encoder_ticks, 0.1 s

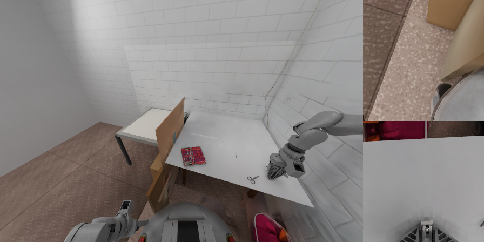R joints 78 -79 -158 -86 -43 54 31, 369 -506 18, 0 0 -100, 36 93 0, 11. L joints 92 8 -9 -129 -7 71 -7, 216 290 -192, 28 -3 -96, 0 -100 3, 119. Base. Camera 45 27 626, 84 0 -55, 0 -100 0
2932,1144,246,1068,1556,2658,2405,11,3100,2136,1942,576,1968,2858,1968,119,0,0,2048

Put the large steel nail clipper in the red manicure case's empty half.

2955,1137,245,1065,1564,2674,2428,6,3100,2136,1942,576,1968,2858,1968,119,0,0,2048
